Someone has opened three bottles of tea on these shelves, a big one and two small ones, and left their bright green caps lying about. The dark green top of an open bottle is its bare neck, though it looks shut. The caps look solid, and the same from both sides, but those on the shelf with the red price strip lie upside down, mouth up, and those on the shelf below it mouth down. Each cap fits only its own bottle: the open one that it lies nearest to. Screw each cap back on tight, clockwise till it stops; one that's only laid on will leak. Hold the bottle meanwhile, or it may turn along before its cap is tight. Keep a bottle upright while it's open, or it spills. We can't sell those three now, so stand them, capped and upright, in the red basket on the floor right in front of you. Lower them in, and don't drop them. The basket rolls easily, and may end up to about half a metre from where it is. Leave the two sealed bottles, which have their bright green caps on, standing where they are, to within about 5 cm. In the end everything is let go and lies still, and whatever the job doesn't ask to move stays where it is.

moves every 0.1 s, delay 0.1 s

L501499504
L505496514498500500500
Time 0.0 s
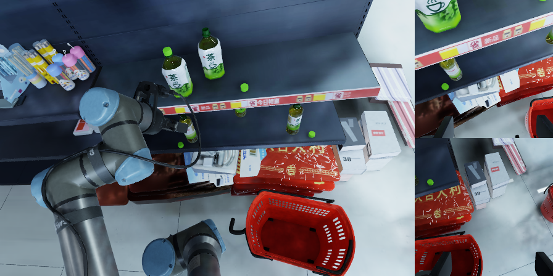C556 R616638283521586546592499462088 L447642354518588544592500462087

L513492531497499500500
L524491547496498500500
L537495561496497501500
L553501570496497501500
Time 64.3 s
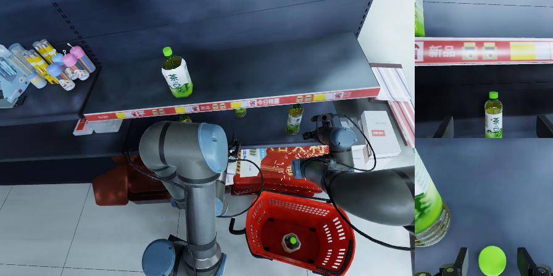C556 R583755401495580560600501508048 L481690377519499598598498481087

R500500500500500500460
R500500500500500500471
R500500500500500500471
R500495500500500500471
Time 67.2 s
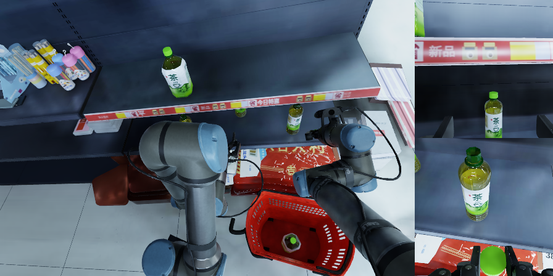C556 R572705373496580560600498509029 L481690377519499598598498481087

R491411451502499501490
R494416446503498501490
R497427444
R499440448502499501490
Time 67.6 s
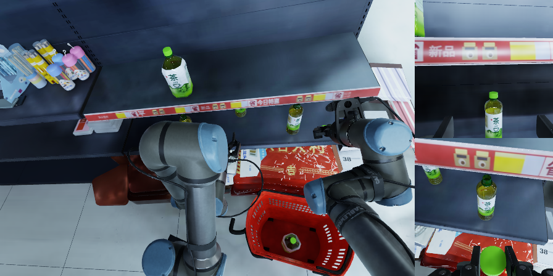C556 R569673355494578563599499511029 L481690377519499598598498481087

R499457457
R500474472
R500490487
R501498497
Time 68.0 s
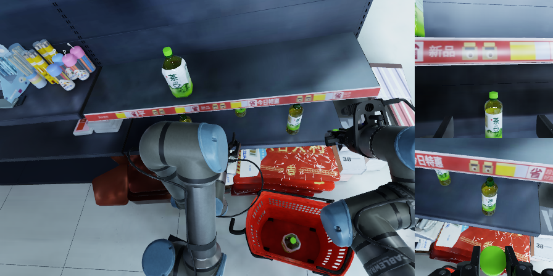C556 R568658341493577564599500512029 L481690377519499598598498481087

hold
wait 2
L507504504500502500500
L525514516498505500500
L552529531496510501500
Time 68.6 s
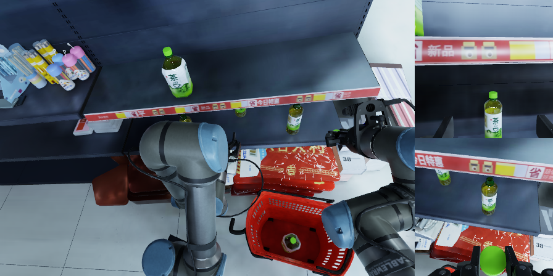C556 R568658341493577564599500512029 L483691378520499598598498480087

L578542540493514502500
L599551541492516502500
L613553535492517502500
L617551526493517503500
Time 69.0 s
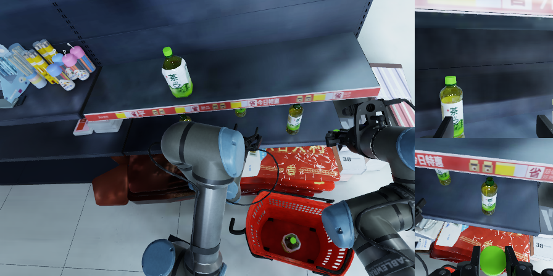C556 R568658341493577564599500512029 L512706392537508593593498463087

L608545515493516503500
L590536505494513503500
L558523500496508502500
L527510498499504501500
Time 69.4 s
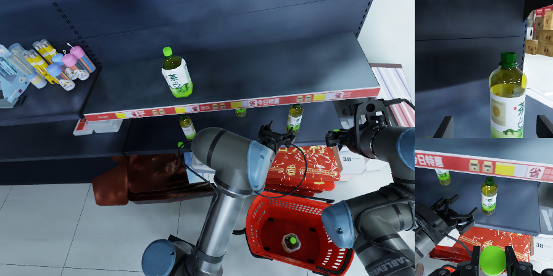C556 R568658341493577564599500512029 L549722398553516583585497447087

L507503499
hold
hold
hold
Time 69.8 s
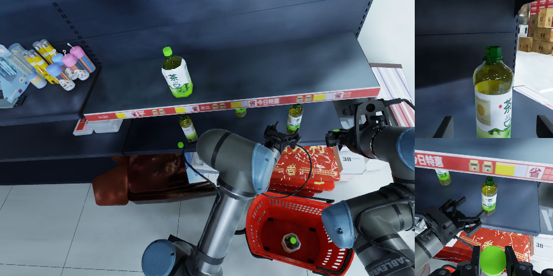C556 R568658341493577564599500512029 L553724397554517582584497445087

hold
L509504512
L526511537
L541517558
L537515553
L519508527
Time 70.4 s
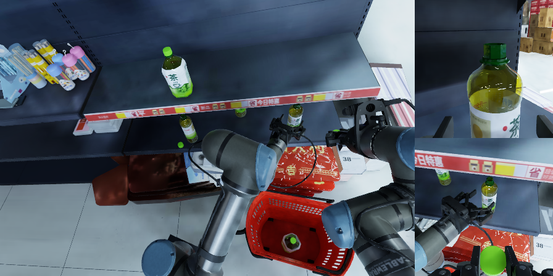C556 R568658341493577564599500512029 L561727409554517582584497445087

L505503507
hold
hold
hold
L500500500500500500460
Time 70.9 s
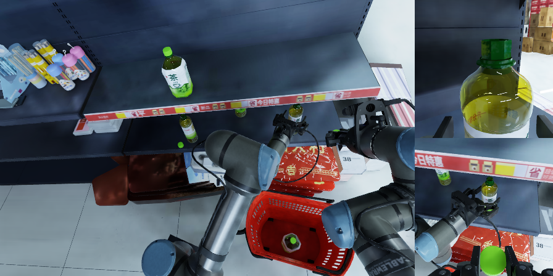C556 R568658341493577564599500512029 L565729416554517582584497445087

L500500500500500500460
L500500500500500500460
L500500500500500500460
L500500500500500500460
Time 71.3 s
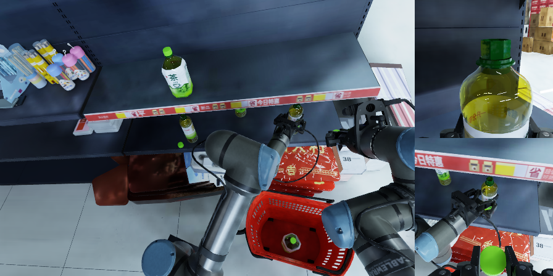C556 R568658341493577564599500512029 L565729416554517582584497445058

L500500500500500500460
L500495500500500500460
L500489500
L500484500
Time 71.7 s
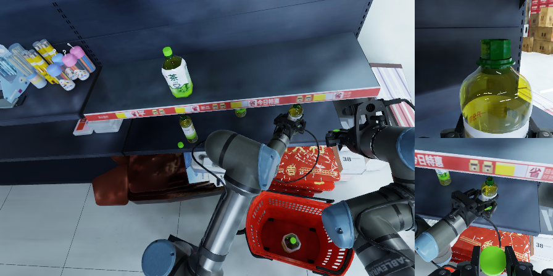C556 R568658341493577564599500512029 L565728416554517582584497445058

L500481500
L500487500
L500492500
L500497500
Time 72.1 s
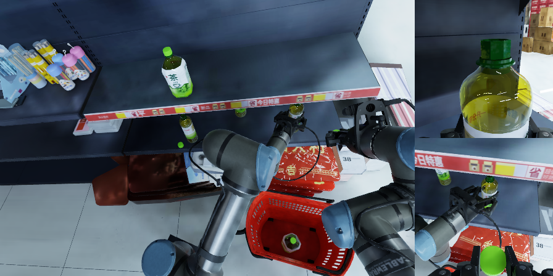C556 R568658341493577564599500512029 L565724416554517582584497445057

L500497500
L500497500
L500498500
hold
hold
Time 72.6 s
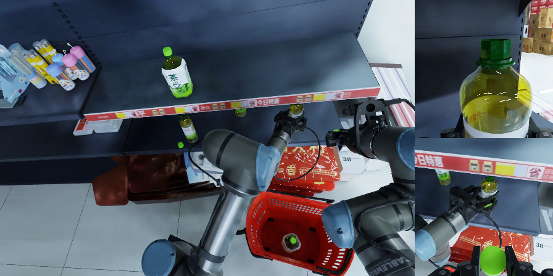C556 R568658341493577564599500512029 L565723416554517582584497445057

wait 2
L503494490
L513477466500504500490
L523454431501509500490
L527435400502513499490
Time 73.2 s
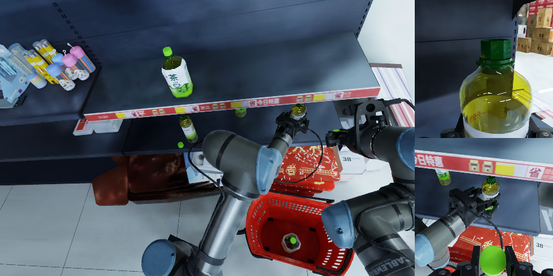C556 R568658341493577564599500512029 L567721411555517582583498444057

L522429379503514499490
L512431372503515499490
L501440379503514500490
L494454400503511499490
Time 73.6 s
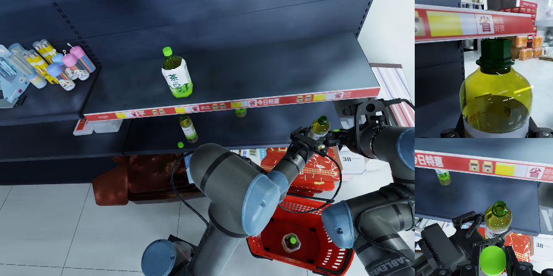C556 R568658341493577564599500512029 L575697370569515571572499431057

L493472435502507499490
L495488472501503500490
L499497494
hold
